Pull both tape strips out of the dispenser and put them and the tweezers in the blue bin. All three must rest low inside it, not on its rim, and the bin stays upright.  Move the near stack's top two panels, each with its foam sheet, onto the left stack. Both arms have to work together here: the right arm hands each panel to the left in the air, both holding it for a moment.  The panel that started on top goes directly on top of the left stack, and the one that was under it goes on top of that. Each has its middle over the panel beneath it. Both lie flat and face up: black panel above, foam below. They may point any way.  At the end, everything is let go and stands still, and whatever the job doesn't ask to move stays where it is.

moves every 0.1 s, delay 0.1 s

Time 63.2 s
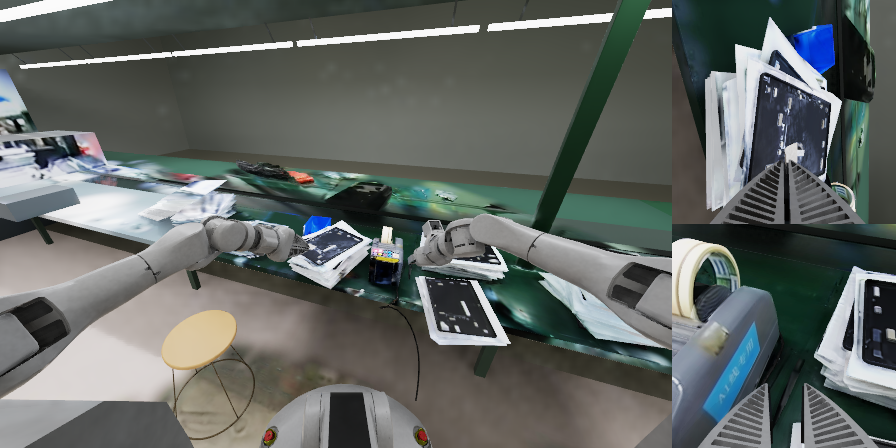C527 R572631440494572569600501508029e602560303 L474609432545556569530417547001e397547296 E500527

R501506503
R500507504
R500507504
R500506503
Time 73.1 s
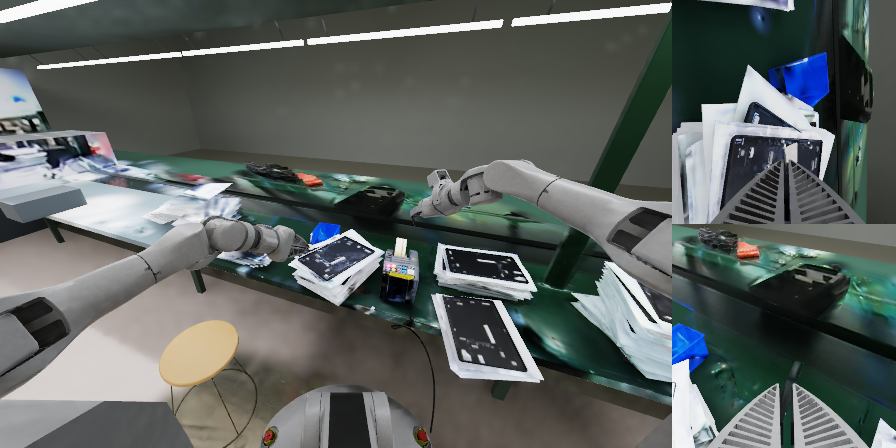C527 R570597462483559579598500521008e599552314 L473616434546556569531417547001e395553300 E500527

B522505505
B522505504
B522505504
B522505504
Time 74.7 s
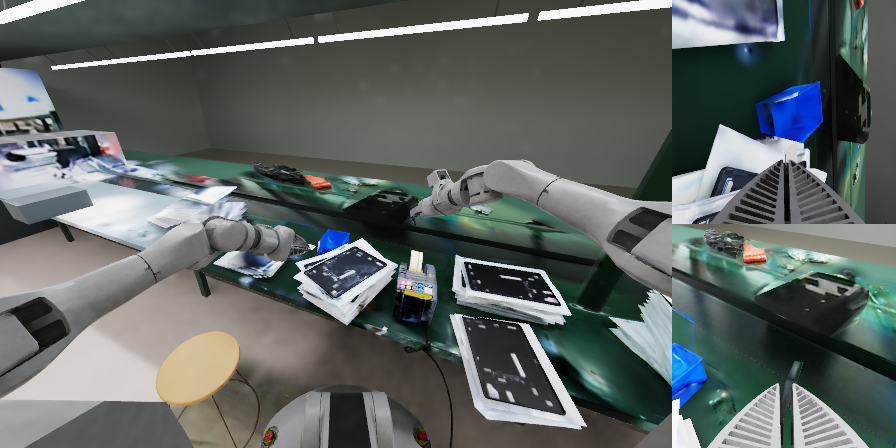C527 R574593457483559579598500521008e603548309 L476611430546556569531417547001e398549295 E500527

B522505504
B522505504
B522505504
B522505505
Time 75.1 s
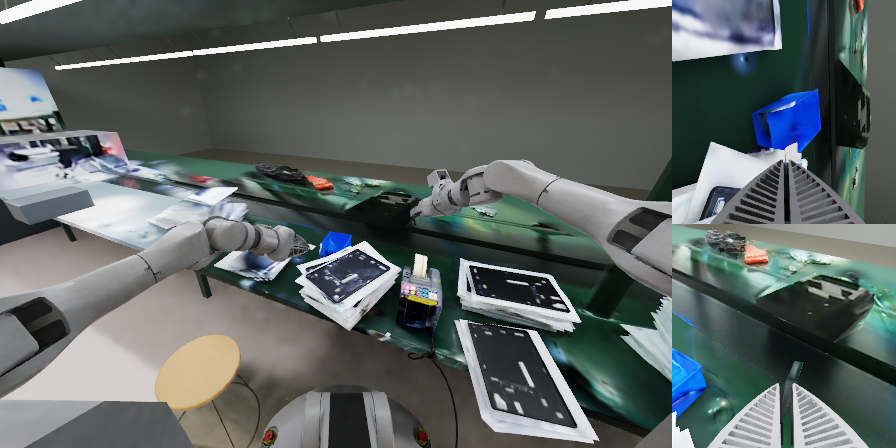C527 R570593458483559579598500522008e600549310 L473612429546556569530417547001e395550294 E500527

B522505504
B522505504
B522505504
B522505504
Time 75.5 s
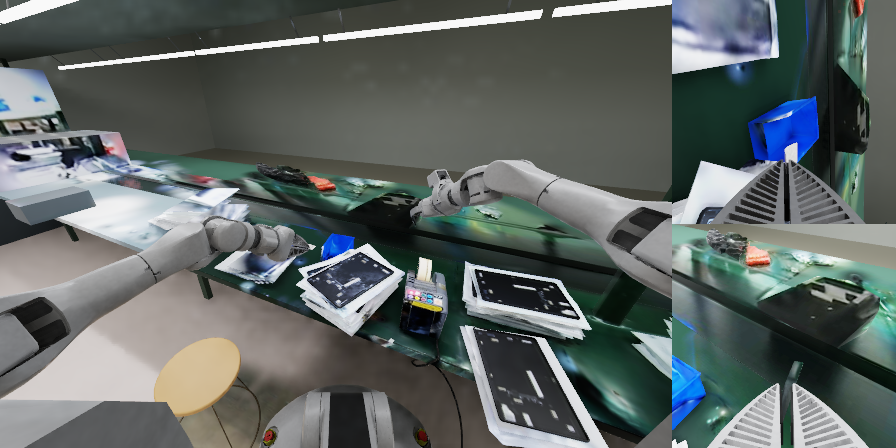C527 R569597461483559579598500521008e599552313 L472615433546556569531417547001e395553298 E500527

B522505505
B522505505
B523505505
B523504504
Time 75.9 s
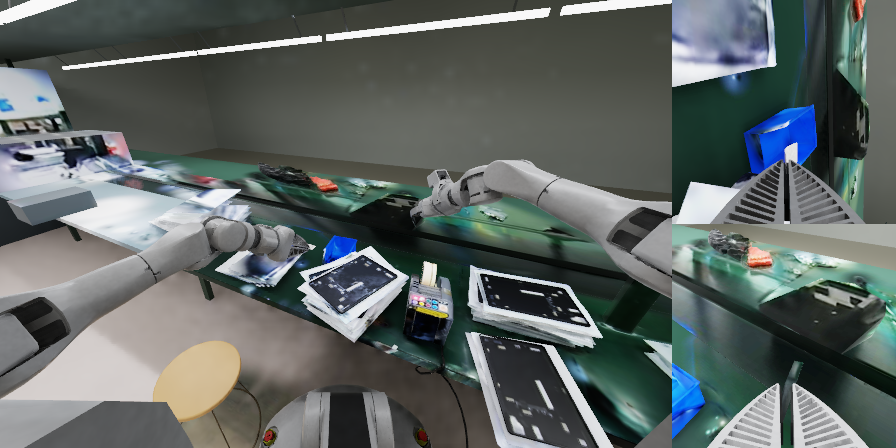C527 R572596463482559578597500523008e604551315 L475615433545556570530417547001e399553297 E500527

B523504504
B522504504
B522505504
B522505504
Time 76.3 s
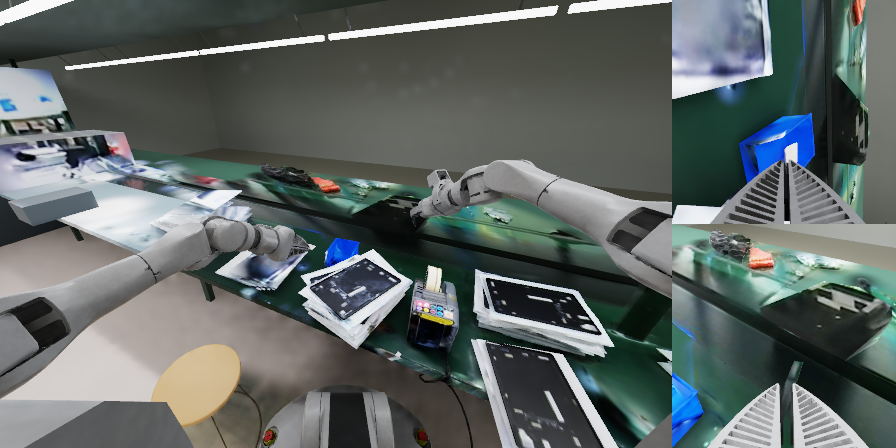C526 R569593458483559579598500521008e599549310 L472612430546556569530417547001e395550294 E500527

B522505505
B522505505
B522505505
B522505504
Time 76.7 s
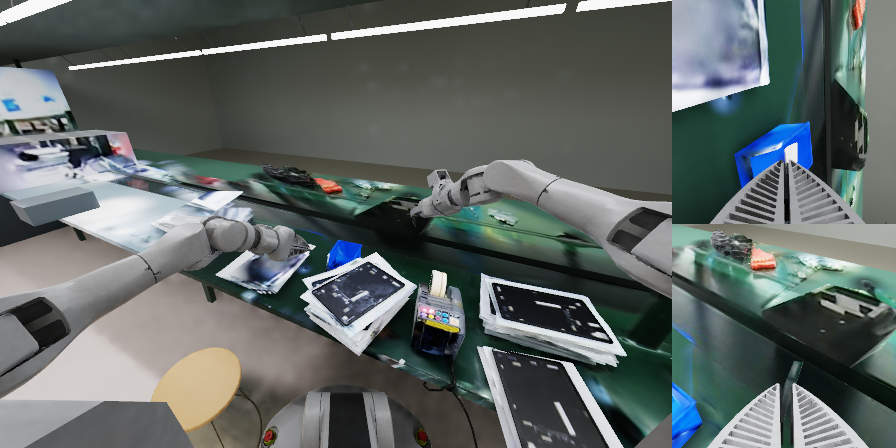C527 R574598461483559579598500521008e604554313 L477617432546556569531417547001e399555298 E500527

B522505504
B522505504
B522505504
B522505504
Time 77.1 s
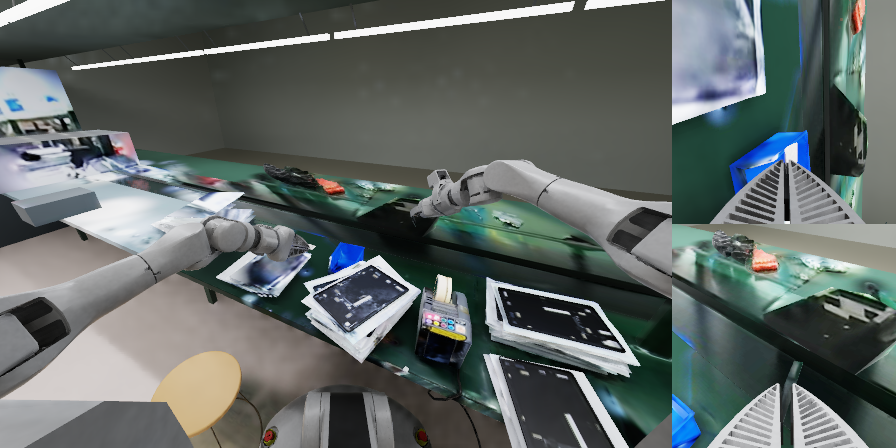C527 R569594460483559579598500521008e599549312 L472612431546556569530417547001e394550296 E500527

B522505504
B522505505
B522505505
B522504505
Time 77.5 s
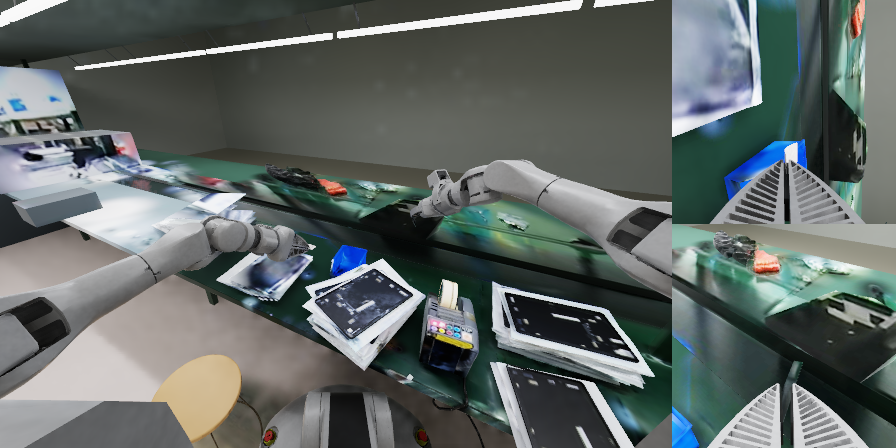C527 R570597461483559579598500521008e599552313 L473615433546556569531417547001e395553298 E500527

B522504504
B523504504
B523505504
B523505504
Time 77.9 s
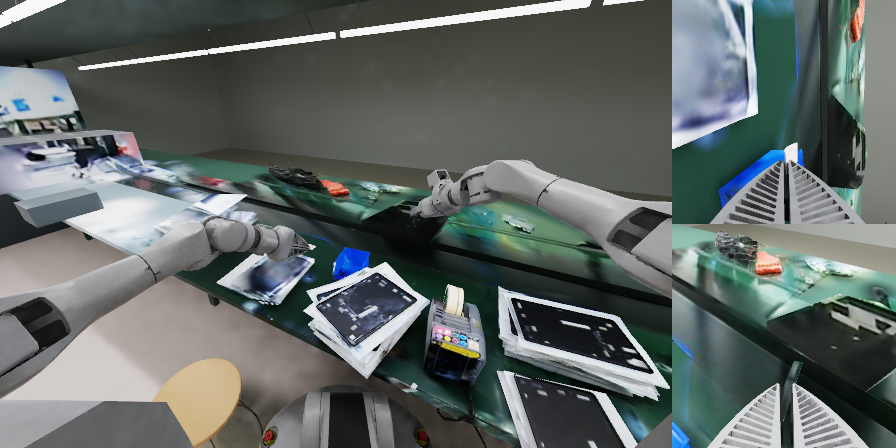C526 R570594460484559579598500520008e598550312 L472613433547556569531417546001e393551299 E500527

B518504503
B512503502
B508502501
hold
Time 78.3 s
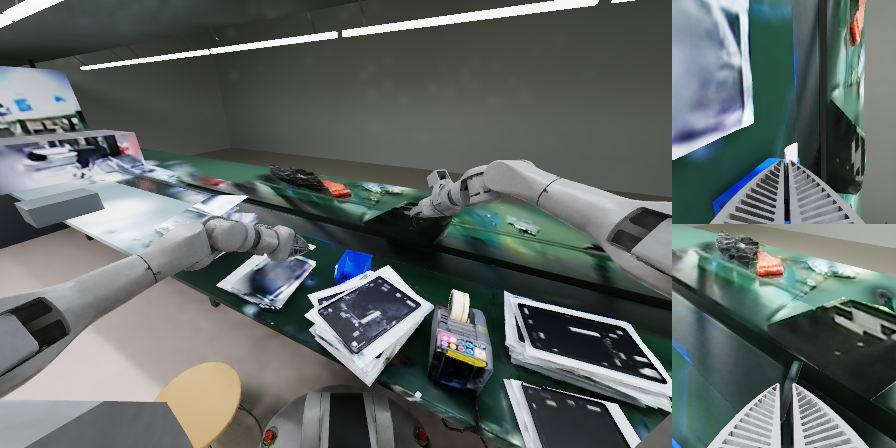C527 R572598459482559579598500522008e603553311 L475617430546556569530417547001e398554295 E500527

hold
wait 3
R497502499
R493503498
R486509495499499500493
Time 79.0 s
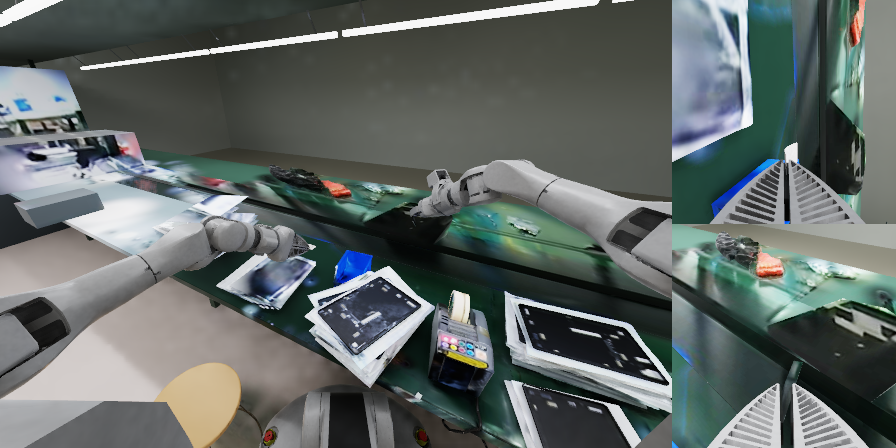C527 R569593461484559579598500520008e599549313 L473612434546556569531417547001e394549299 E500527

R479513492
R475516490498500500493
R474516490
R473517490497499500493
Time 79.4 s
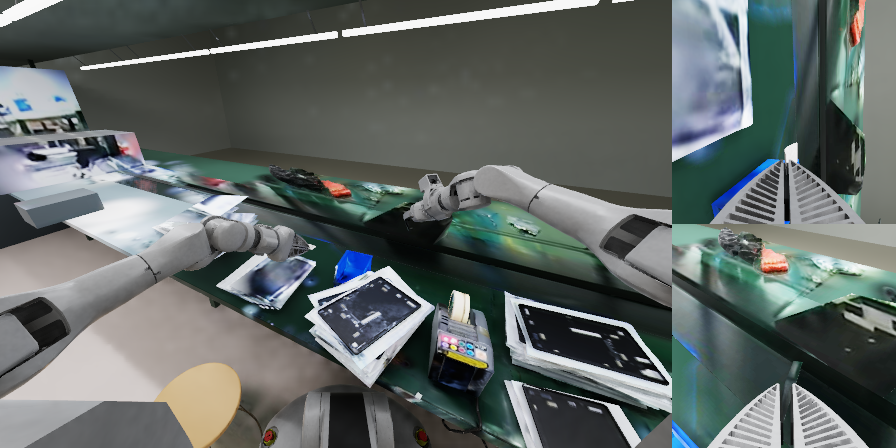C527 R561597458484560578598499520008e597552312 L473612434546556569531417547001e394549299 E500527

R473517490497499500493
R473516490497500500493
R473517489497500500493
R473517489496499500493
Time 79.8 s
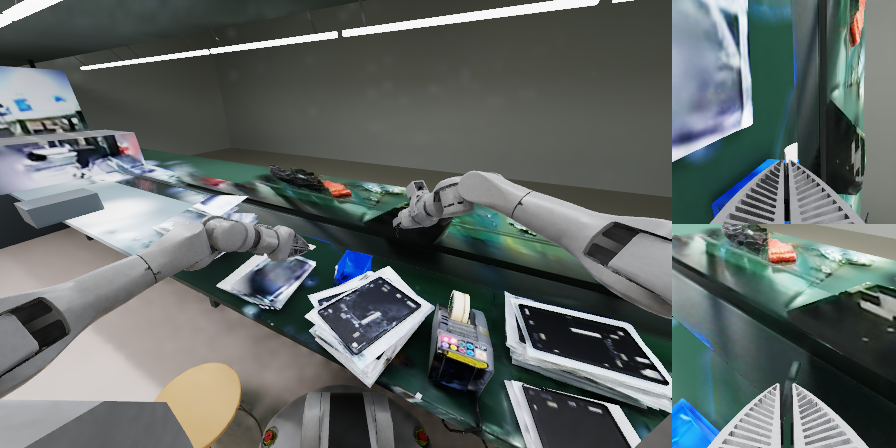C527 R552603455485563576598499521008e593554313 L473612434546556569531417547001e394549299 E500527

R473517490496499500493
R474516490496499500493
R473518489496500499493
R474519489495500499493
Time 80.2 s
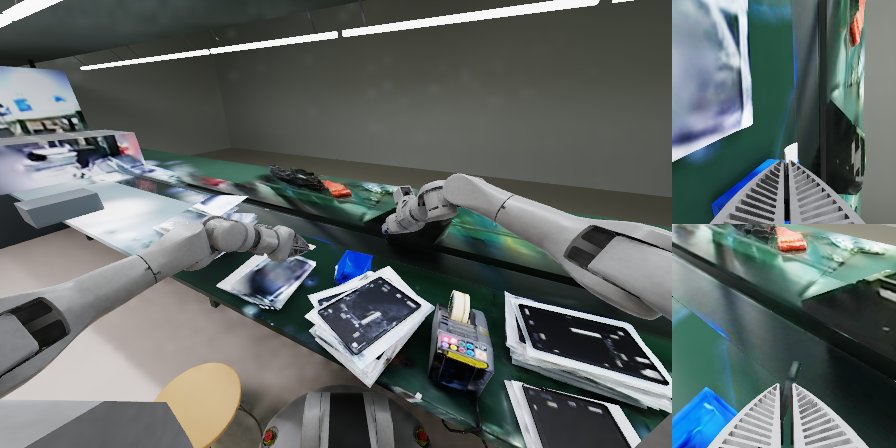C527 R543607452484566574598500521008e589556315 L473612434546556569531417547001e394549299 E500527

R472520488495499499493
R474518489495499499493
R473516489496499500493
R473516490496499500493
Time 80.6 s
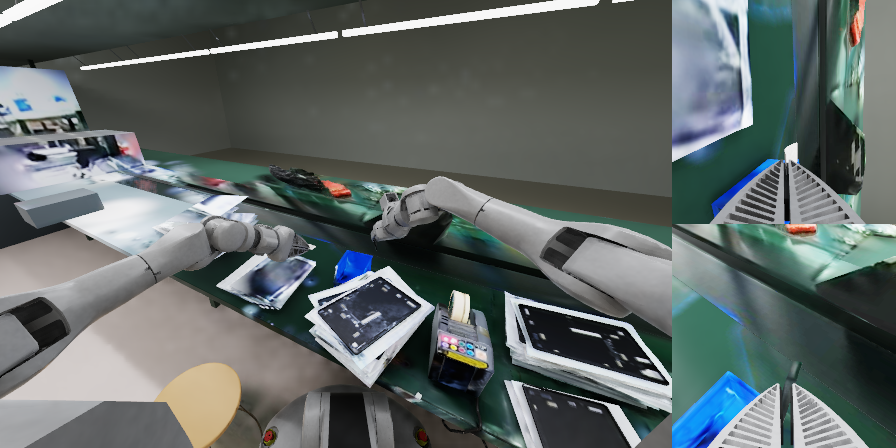C527 R533613449485570570598500522008e582557316 L473612434546556569531417547001e394549299 E500527

R474518489496500499493
R475517489495500499493
R475516489496499499493
R480513491497499499493
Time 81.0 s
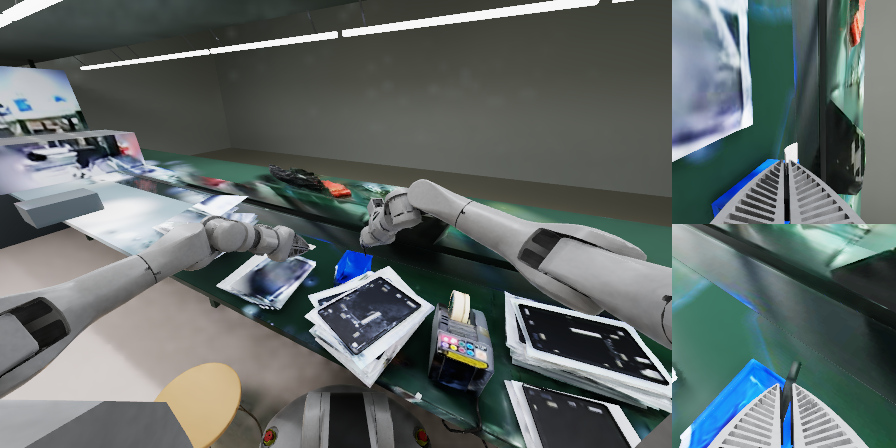C527 R524618445485573566598500522008e576558318 L473612434546556569531417547001e394549299 E500527

R483511493497499500493
R485511493497500500493
R485510494497500499493
R487509494
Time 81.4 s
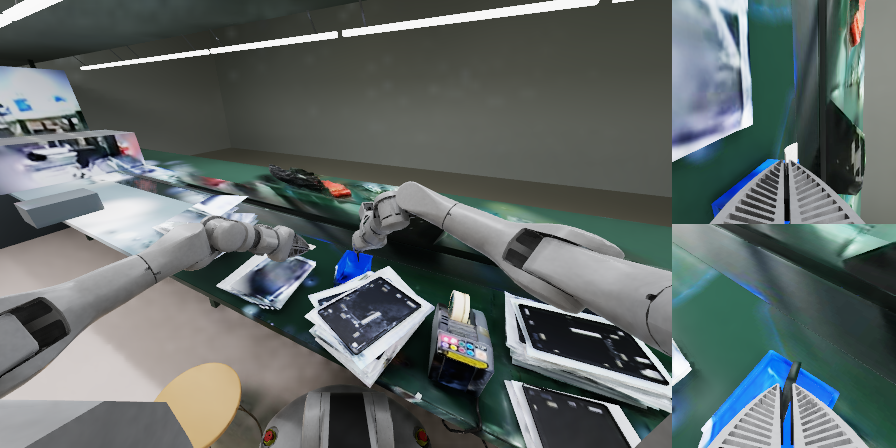C527 R518622443486576564598500522008e571559319 L473612434546556569531417547001e394549299 E500527

R489507495e495498502
R491507495498500500493
R496502499
R496502499
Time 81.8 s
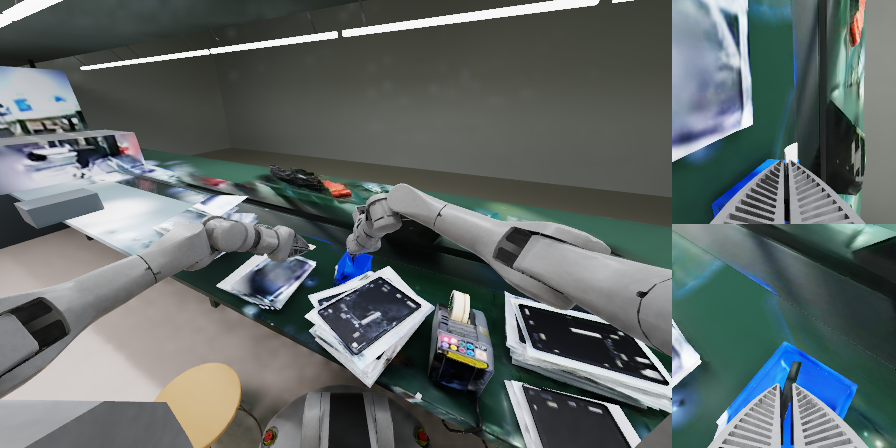C527 R514624442486577562598500522008e568558319 L473612434546556569531417547001e394549299 E500527

R495505497
R494506497499500500493
R494507496498500500493
R496506497
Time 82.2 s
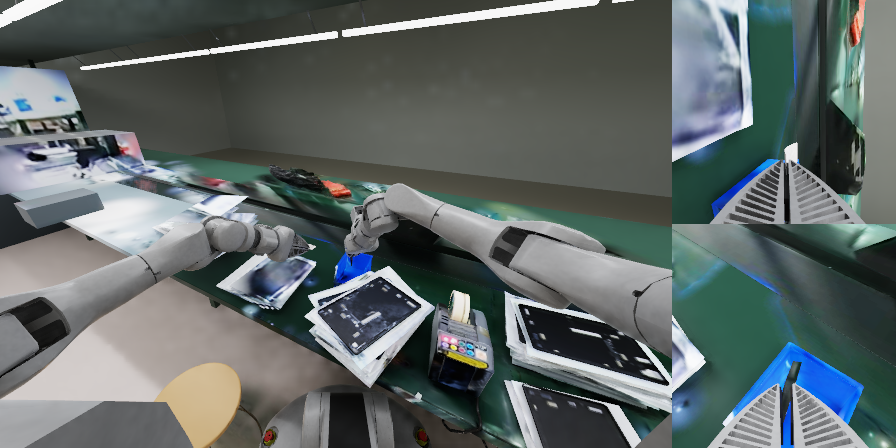C527 R512624441486577562598500522008e567558320 L473612434546556569531417547001e394549299 E500527

R497503498
R499503498
R499503498
R500503498
R500503498
R500502499
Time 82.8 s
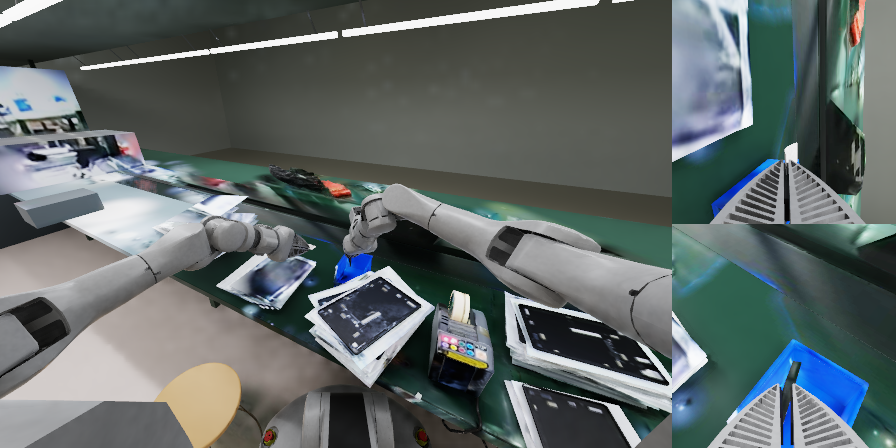C527 R511625441486578561598500522008e566558320 L473612434546556569531417547001e394549299 E500527

hold
hold
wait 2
R500504500
R500508500
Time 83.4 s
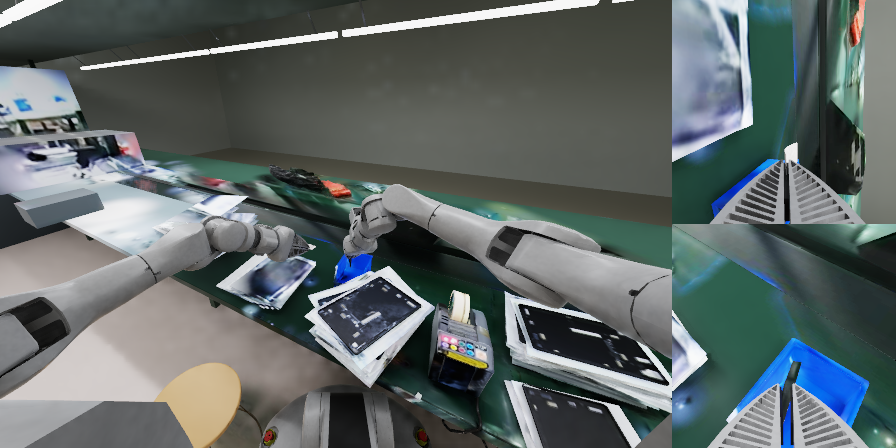C527 R511626440486578561597500522008e566558320 L473612434546556569531417547001e394549299 E500527

R500515501499500499493
R500521502498500499493
R499519503
R499515504499500500493
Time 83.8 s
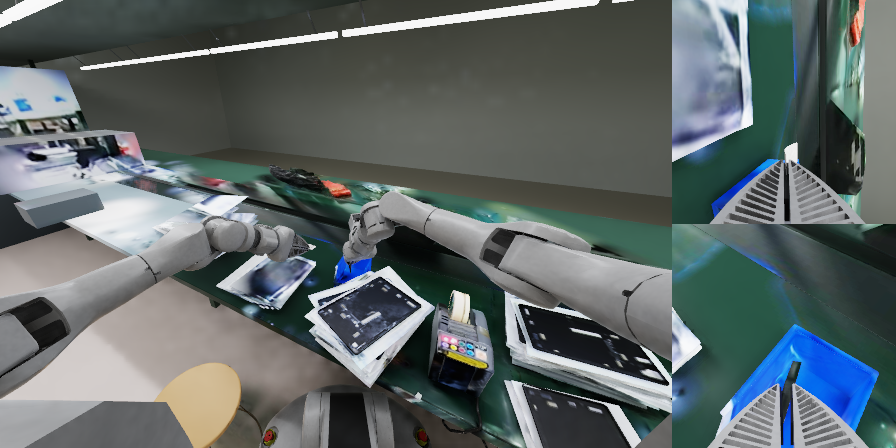C527 R511633440486580559597500523008e563558320 L473612434546556569531417547001e394549299 E500527

R500514503
R500511503499500499493
R500511503
R499511503
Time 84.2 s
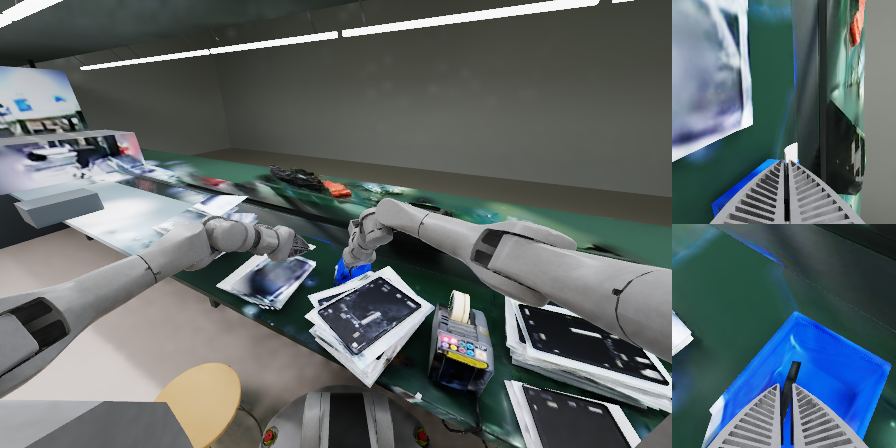C527 R511638440487581557597500523008e560558320 L473612434546556569531417547001e394549299 E500527

R500511503
R500512502499500500493
R500512500
R499509502
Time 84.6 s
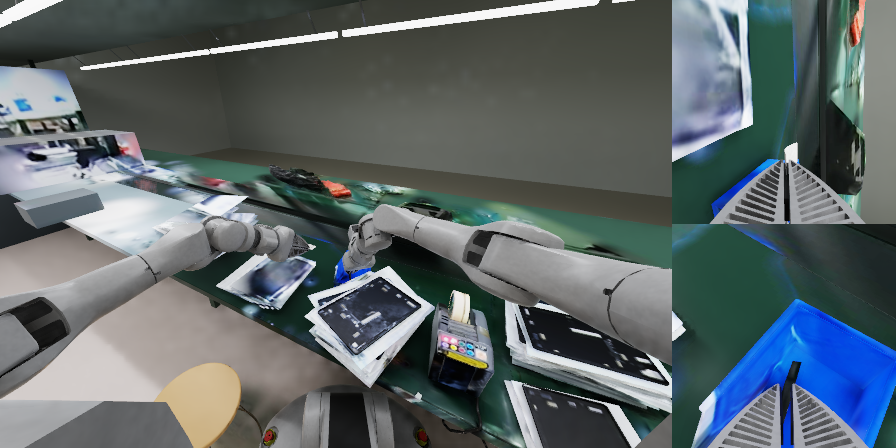C527 R511643441487582556597500523008e557558320 L473612434546556569531417547001e394549299 E500527

R499505502501500500514
R500502502501500500513
R500501501501500500512
R502501501
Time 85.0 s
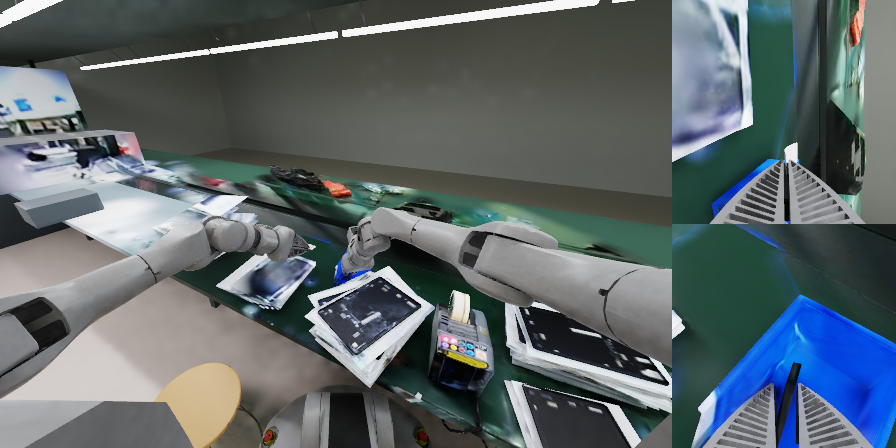C527 R510645441486581556597500523019e555558320 L473612434546556569531417547001e394549299 E500527

R503501501
R503500502
R502500502
L503501501
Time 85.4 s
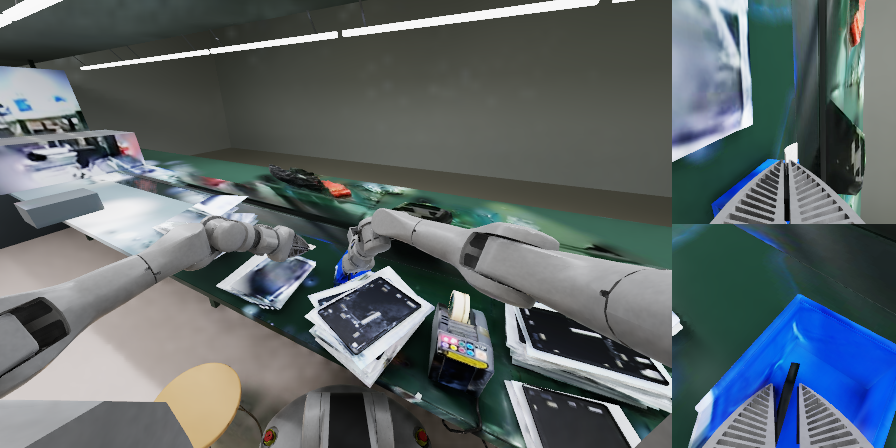C527 R511645441487581557597500523020e556558319 L473612434546556569531417547001e395550300 E500527

L506502501499500501500
R499485499502500500500 L512505502
R499470498504500501500 L518506503498500502500
R501478497 L514505502
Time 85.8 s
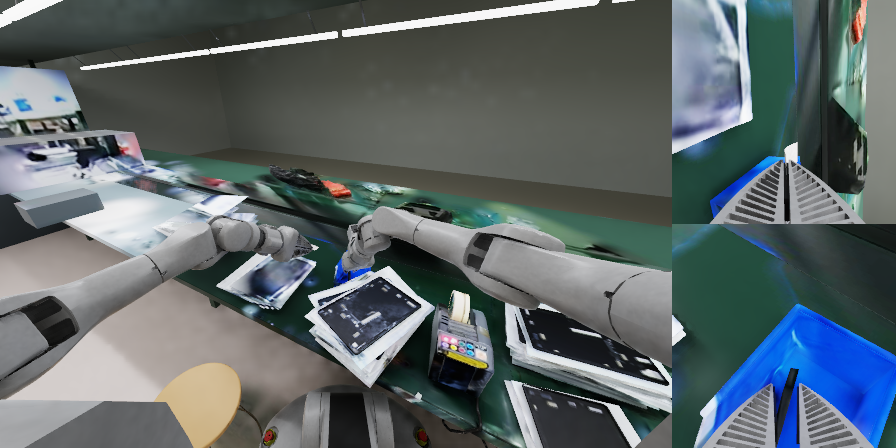C527 R510638441486579560597500523020e559559319 L478614433546558567532419548001e397550301 E500527

R506480496502500501500 L514502503498500501500
R505471495504500501500 L515505503
R506471496504500501500 L516504503498500501500
R513479496504500501508 L519505503498500502500
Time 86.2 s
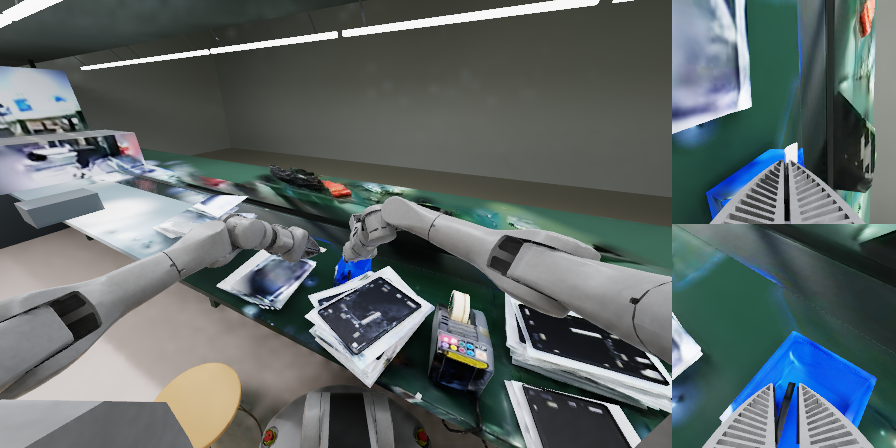C527 R512628440485576564597500523020e569561317 L484616434545560566533420550001e401552305 E500527

R520481496505500501508 L523506504498500503500
R526484496506500502512 L527507504497500502500
R528487497506500502508 L526506504497499502500
R529489497506500501511 L526505504497499502500
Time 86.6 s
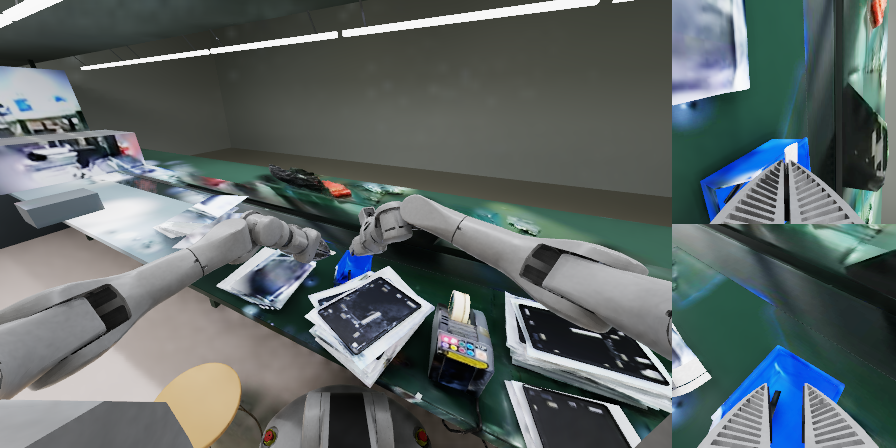C527 R518621439484570569597500523032e579563314 L492618435543564563536423553001e407552310 E500527

R529488497507501501508 L527505504497500502500
R528488497507501502511 L524505505
R526490497506500502507 L522505504498500502500
R523492498504500501508 L518505503
